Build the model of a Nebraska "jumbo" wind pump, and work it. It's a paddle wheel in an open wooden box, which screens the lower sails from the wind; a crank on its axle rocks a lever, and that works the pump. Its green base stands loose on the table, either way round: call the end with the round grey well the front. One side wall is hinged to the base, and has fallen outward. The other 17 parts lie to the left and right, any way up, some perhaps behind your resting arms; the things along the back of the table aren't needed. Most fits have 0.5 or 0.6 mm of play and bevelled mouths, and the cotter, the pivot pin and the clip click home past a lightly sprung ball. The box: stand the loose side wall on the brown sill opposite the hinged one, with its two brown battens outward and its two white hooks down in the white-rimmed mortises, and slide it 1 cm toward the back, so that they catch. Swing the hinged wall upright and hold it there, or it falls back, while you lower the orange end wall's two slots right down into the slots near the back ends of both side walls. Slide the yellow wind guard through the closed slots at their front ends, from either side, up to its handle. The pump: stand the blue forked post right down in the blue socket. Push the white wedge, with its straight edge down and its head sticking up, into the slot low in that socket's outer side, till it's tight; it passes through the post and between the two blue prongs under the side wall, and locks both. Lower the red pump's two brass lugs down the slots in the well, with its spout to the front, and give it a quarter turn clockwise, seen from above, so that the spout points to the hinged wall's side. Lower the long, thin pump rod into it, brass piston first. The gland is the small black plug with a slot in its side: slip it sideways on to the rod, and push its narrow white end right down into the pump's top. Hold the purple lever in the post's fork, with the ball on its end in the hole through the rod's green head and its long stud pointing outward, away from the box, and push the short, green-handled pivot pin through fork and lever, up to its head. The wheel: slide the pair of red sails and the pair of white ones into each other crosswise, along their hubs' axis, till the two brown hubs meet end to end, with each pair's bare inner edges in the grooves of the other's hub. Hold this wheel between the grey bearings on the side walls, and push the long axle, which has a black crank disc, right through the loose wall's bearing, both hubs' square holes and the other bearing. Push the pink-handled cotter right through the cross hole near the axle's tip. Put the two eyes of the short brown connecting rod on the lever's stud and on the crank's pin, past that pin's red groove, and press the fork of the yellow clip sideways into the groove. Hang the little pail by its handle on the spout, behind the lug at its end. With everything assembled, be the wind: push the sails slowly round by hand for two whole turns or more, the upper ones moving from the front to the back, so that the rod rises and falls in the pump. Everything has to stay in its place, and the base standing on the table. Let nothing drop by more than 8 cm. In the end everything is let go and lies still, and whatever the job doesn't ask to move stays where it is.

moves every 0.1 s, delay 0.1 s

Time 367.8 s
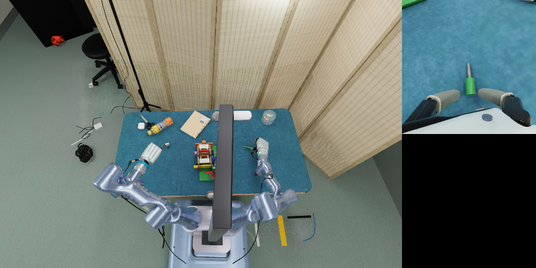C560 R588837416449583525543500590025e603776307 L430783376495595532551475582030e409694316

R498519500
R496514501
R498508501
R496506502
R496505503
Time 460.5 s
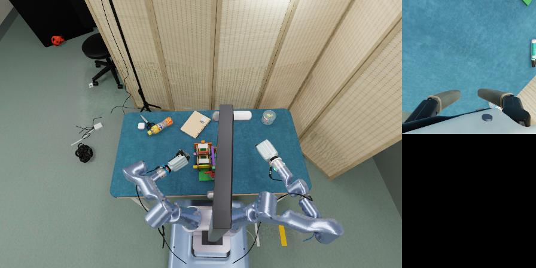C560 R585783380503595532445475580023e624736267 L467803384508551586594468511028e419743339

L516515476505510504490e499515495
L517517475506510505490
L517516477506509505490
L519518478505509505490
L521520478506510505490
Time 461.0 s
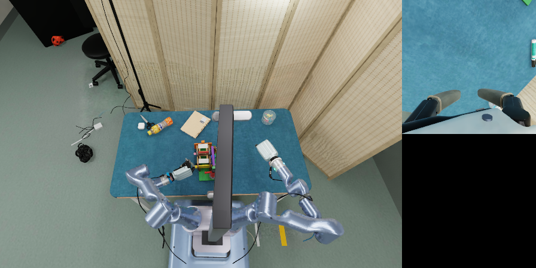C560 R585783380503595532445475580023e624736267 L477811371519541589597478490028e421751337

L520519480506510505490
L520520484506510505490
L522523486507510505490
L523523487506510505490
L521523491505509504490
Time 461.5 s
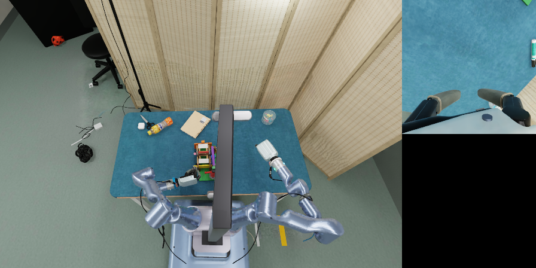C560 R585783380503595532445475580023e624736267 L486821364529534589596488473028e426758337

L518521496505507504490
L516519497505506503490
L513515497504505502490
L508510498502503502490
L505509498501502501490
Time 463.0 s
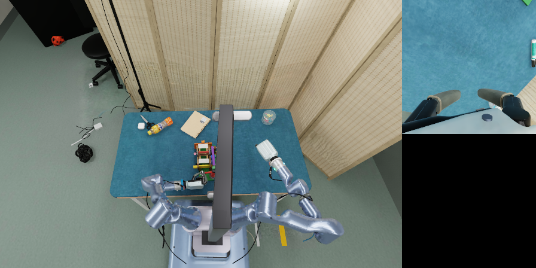C560 R585783380503595532445475580023e624736267 L497835363540528587591499459028e434770332

hold
hold
hold
hold
hold
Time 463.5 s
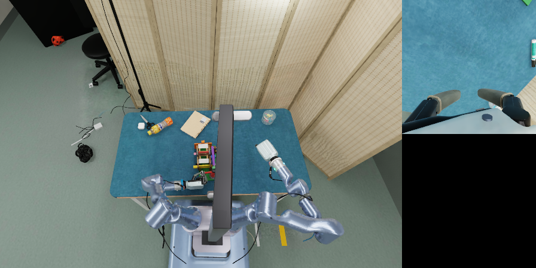C560 R585783380503595532445475580023e624736267 L497835363540528587591499459028e434770332

hold
hold
hold
hold
hold
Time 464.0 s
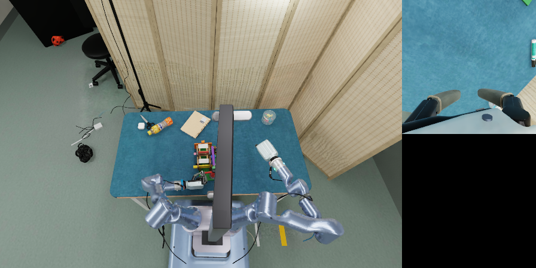C560 R585783380503595532445475580023e624736267 L497835363540528587591499459028e435770333

hold
L503501499499499501490
L506501498499498501490
L511500500
L512499502
L512499502
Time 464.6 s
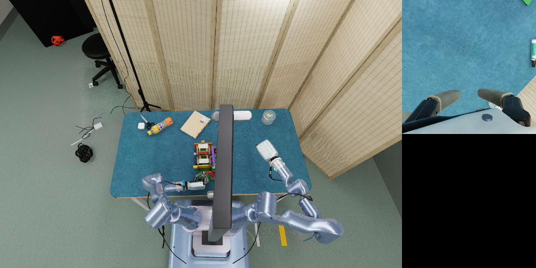C560 R585783380503595532445475580023e624736267 L500836362538529588592500460028e435769334

L508499501
L507499501
L507499502
L509499501
L509499501
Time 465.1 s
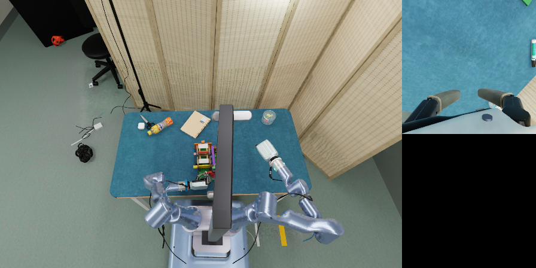C560 R585783380503595532445475580023e624736267 L503836362538529588592500460028e437769335

L508499501
L505498501e497498501
L503499501e496498500
hold
L499499502
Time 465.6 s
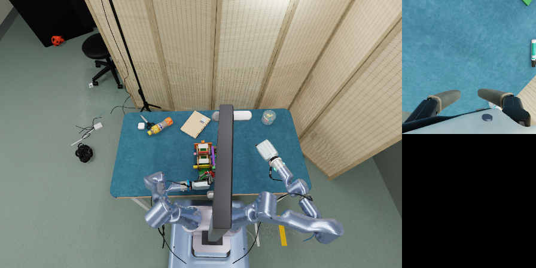C560 R585783380503595532445475580023e624736267 L506836362538529588592500460028e438769335

hold
hold
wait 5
L500503501499499500490
L500506501
L500506501
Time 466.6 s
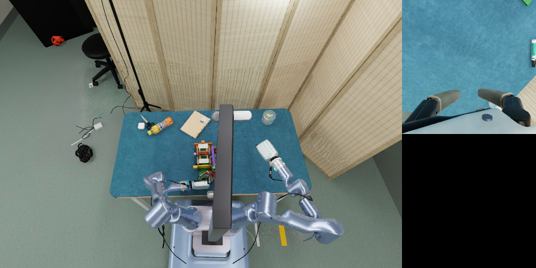C560 R585783380503595532445475580023e624736267 L506837363538530588592500461028e438769335

L500503500
hold
hold
hold
L499501500500499500517
L499501500500499500517
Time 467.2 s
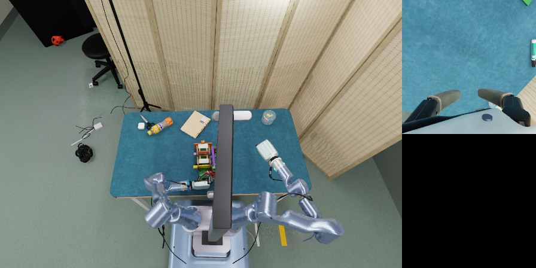C560 R585783380503595532445475580023e624736267 L506837363537529588592500461028e438770334

L500501499500499500514
L500500499500500500505
hold
hold
hold
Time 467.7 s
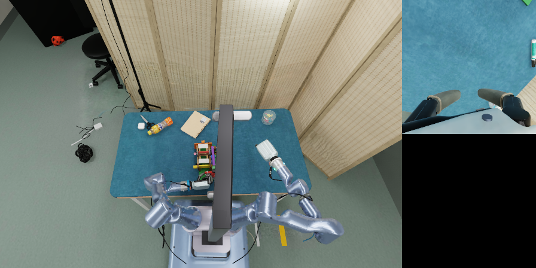C560 R585783380503595532445475580023e624736267 L506837363537529588592500462034e437770334

L498498494
L496496489
L496498491
L495498494
L495497493
L496497492
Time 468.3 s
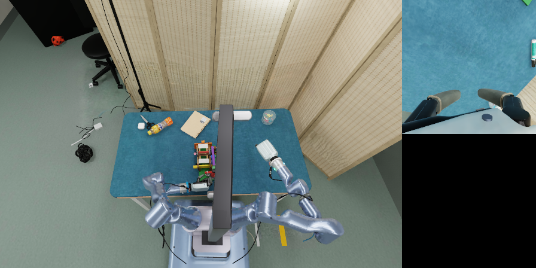C560 R585783380503595532445475580023e624736267 L505836359537529588592500461034e436769334

L496498493
L496498494
L496498494
L497498494
L498499497
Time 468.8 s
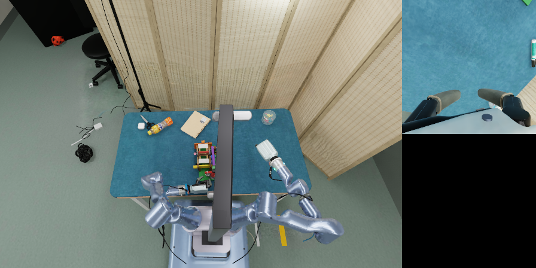C560 R585783380503595532445475580023e624736267 L503835356537529588592500461034e434768334

Le494499498
Le495499498
hold
hold
hold
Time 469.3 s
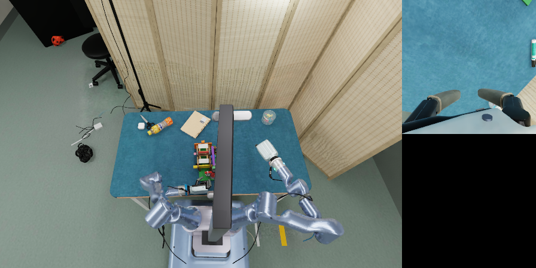C560 R585783380503595532445475580024e624736267 L503835355537529588592499461034e433767335

L498490504499498501492
L497480507498497501492
L496469515497497502500
L495464520497496503500
L493460527497494504500
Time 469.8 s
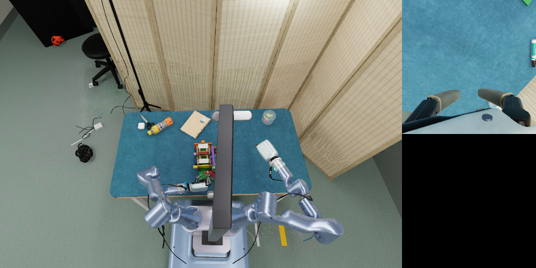C560 R585783380503595532445475580024e624736267 L502826358533533588594500465033e431757340

L492461530496493505500
L490463535495492506500
L490465537495492506500
L489468540495491506500
L489471541495491506500
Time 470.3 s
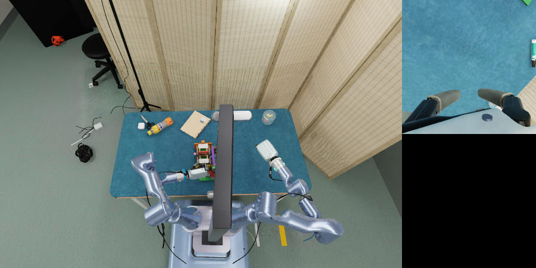C560 R585783380503595532445475580024e624736267 L496809374518545587597505478033e431732347

L491487537496492506500
L493502533497493506500
L496517516498496504500
L500521505e498520501
L501519502
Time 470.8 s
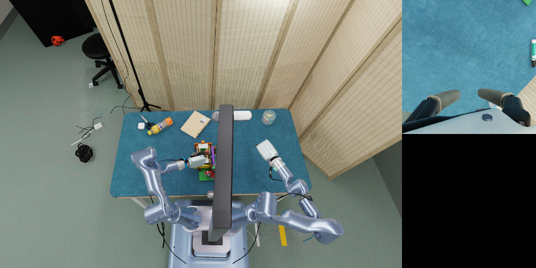C560 R585783380503595532445475580024e624736267 L492809388504552586599512489032e434722348

L500510508
L500499518
L501494524
L501494525
L501497523
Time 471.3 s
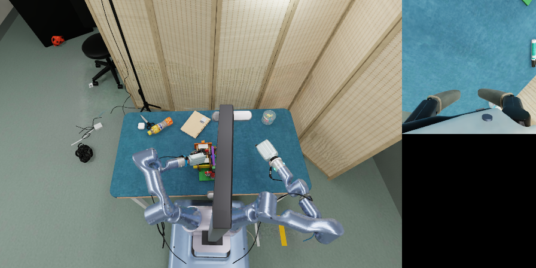C560 R585783380503595532445475580024e624736267 L492810396503553585599511489032e435725349

L501502520
L502505519
L502508517
L501510516
L500499508
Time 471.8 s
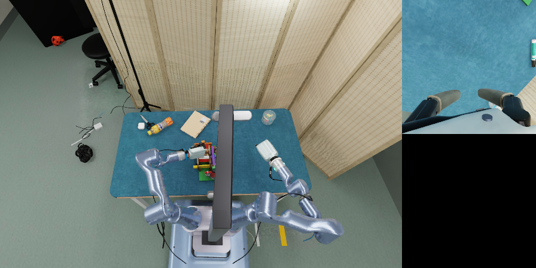C560 R585783380503595532445475580024e624736267 L492812406503552585599511489032e436726349

L500487501
L502477481
L502473465
L502485462
L500497470
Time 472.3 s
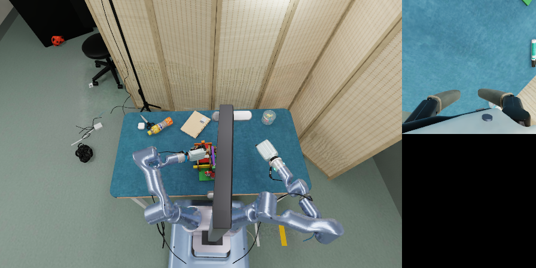C560 R585783380503595532445475580024e624736267 L492805397504551586599512488032e435721349

L500505470
L500506470
L500515472
L500525475
L501520483
